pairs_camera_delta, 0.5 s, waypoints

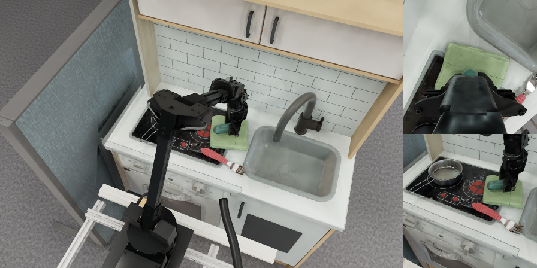R 84 -18 944, -1 57 82, 19 81 -55, 24. Camera 859, 0 -57 -82

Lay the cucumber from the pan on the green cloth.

position x=+0 y=+0 z=+0 rotation rx=+0.0 ry=-0.1 rz=-0.1 grip=+13
